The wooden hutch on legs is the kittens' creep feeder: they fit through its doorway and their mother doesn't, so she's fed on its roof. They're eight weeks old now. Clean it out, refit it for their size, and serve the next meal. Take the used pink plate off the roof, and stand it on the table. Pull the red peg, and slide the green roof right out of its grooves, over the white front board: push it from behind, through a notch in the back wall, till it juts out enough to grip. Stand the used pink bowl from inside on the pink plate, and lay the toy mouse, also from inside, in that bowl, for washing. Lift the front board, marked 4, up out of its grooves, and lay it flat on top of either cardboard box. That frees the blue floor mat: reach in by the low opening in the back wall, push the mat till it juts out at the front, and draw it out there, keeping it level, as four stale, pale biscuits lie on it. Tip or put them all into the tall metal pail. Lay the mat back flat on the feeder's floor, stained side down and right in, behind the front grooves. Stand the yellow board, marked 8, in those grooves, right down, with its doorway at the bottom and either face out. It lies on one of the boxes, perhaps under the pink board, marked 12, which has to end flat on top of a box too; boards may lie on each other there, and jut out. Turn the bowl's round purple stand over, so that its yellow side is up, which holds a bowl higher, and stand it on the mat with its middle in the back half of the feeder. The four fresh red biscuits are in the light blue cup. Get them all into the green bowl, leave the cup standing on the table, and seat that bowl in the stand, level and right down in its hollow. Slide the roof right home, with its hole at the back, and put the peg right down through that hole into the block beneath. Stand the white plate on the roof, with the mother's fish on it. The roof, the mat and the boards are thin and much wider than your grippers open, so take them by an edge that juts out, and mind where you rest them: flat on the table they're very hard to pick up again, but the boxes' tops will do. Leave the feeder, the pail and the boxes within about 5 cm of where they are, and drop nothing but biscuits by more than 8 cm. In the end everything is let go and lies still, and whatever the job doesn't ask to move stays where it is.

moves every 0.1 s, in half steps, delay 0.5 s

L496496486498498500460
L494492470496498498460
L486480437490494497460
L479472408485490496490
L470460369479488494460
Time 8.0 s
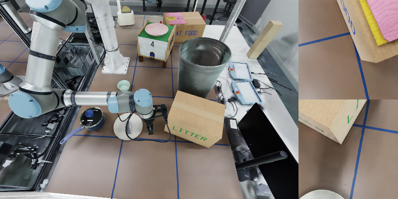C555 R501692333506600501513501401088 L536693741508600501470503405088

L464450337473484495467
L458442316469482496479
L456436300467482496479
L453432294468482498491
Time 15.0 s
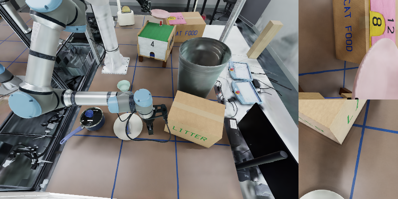C555 R501692333506600501513501401088 L506661642563577493578437501005

L391690569507450495496
L393694565507450493496
L395696561507450489496
L407686551507452487496
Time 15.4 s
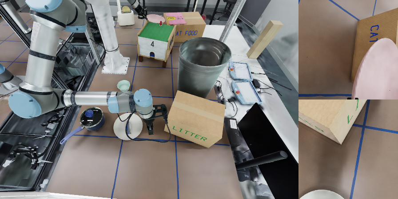C555 R501692333506600501513501401088 L496681653560579512577439518005

L419674544507454487496
L439640531507462487496
L456612521505470489496
L473584513505480493496
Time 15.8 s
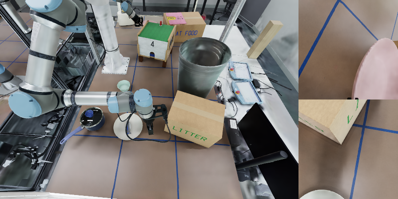C555 R501692333506600501513501401088 L482707662556578528570437533005

L485566508503488496496
L493560505502492498496
L498558504
L502552502
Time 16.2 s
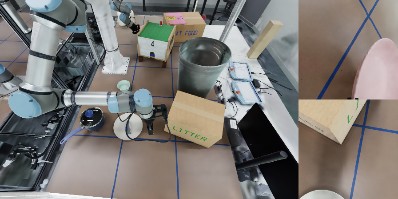C555 R501692333506600501513501401088 L472728668554574540560433544005

L502546502
L502532502
L502520502
L502510502500500500522
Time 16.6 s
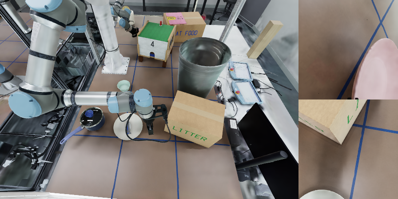C555 R501692333506600501513501401088 L469737669553572545555431546005

L502504502500500500521
L502502502500500500521
L502500502500500500521
L502498500500500500510
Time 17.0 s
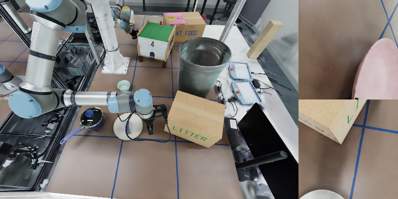C555 R501692333506600501513501401088 L469743669553572545555431547005

hold
hold
hold
hold
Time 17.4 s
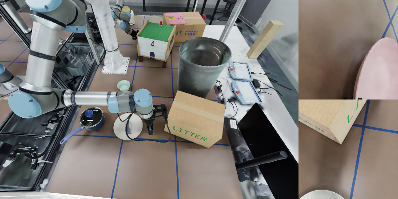C555 R501692333506600501513501401088 L469744669553572545555431547021

hold
L493486493
L484476488
L468450472500498500514
L453426457498498502514
L469388443493490507514
L488356433485484512514
L522334433479480513500
L552320433475476513500
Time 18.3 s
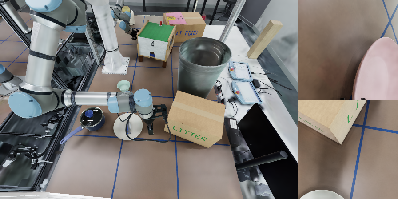C555 R501692333506600501513501401088 L468743668553572545555431547026

L579314438475478511500
L596314440473478509500
L608316443473480507500
L614318444470482506500
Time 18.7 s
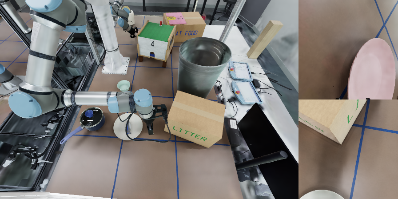C555 R501692333506600501513501401088 L465731662550575544555433551040

L620320441466484502500
L624322439464486500500
L627326432461488497500
L630330428459488495500
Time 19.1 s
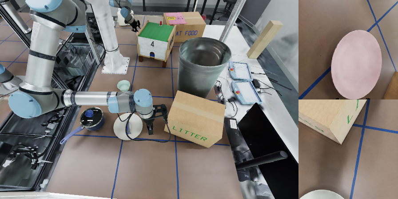C555 R501692333506600501513501401088 L473709654542581541552442562040

L633340416457490491500
L635348403454490489500
L635362383452492488500
L635376367450492486500
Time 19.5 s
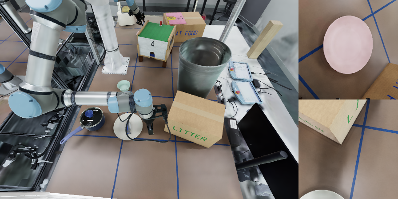C555 R501692333506600501513501401088 L486691648538586534549450572040

L633394353448492486500
L632410341448492486500
L620438345448492488500
L607464352451492492500
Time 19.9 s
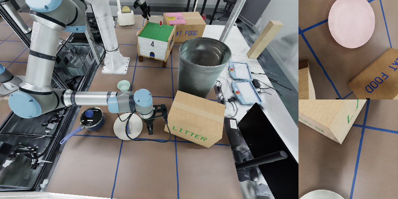C555 R501692333506600501513501401088 L503669637539590519543464583040

L583492383459492495500
L562512412465494496500
L539516443478494499500
L522516467486496500500
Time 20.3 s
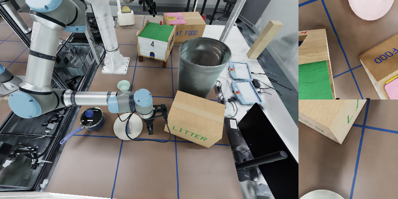C555 R501692333506600501513501401088 L519656620544590501538480590040

L512510482492498501500
L505506491
L502504496
hold
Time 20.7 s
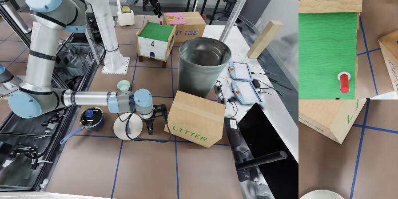C555 R501692333506600501513501401088 L529653606546588488535494593040

hold
hold
hold
hold
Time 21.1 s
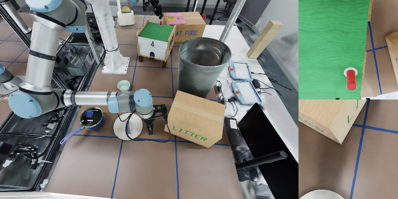C555 R501692333506600501513501401088 L532655602547587483534500594040

hold
hold
L502514500
L502530500
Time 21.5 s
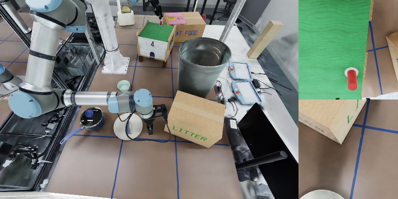C555 R501692333506600501513501401088 L532655602547587483534500594040

L502554500
L500574500
L500578500
L500576500
L500554500500500498460
L500536498500500498460
L498520498500500498460
L498510498
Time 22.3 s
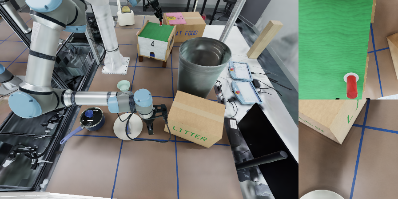C555 R501692333506600501513501401088 L533660602547587483534500594040

L498506498500500500474
L498504498500500500482
L498504500500500500482
L498504500500500502482
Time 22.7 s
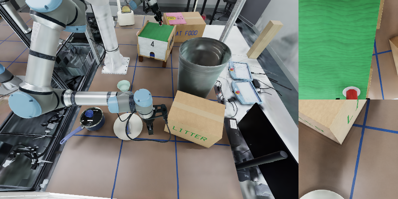C555 R501692333506600501513501401088 L533667602547587483534500594033

L498504500
L498504500
L498504500
L498504500
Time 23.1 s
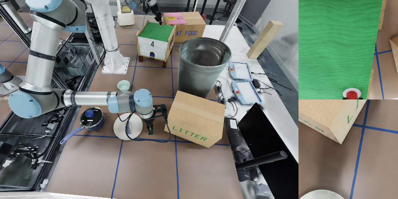C555 R501692333506600501513501401088 L533668602548586483534500594018

L498504500
L498504500
L498504500
L498504500
L498504500
R498496516506500503460 L498490500
R498494531513500505460 L498478500
R494486569527500511460 L498452500
R492478602540498515490 L500428498
R487468643557500521460 L488428516
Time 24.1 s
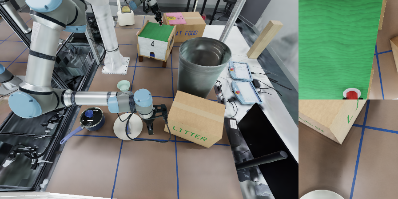C555 R501692333506600501513501401088 L533668602547586483533501594018

R485460675570500526469 L478434533
R482456700578500527479 L459454565
R482452716584502526479 L445470593
R482452724585504524490 L439500598
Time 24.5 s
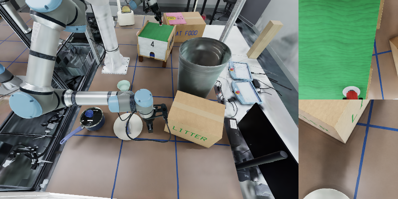C555 R500692337504600506513506401066 L533666602547587483533500594018

R485454725585506522500 L437524594
R487456727581510517500 L446538569
R487460727576514513500 L455546544
R489464725569520506500 L469534524
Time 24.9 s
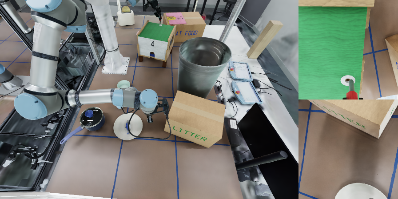C555 R498688356494594532511533406032 L530658606547587483533500594018

R489470725565524502500 L481522512
R488474723558528497500 L485512494
R488480721554530496500 L487506479
R486482721547534492500 L486502467
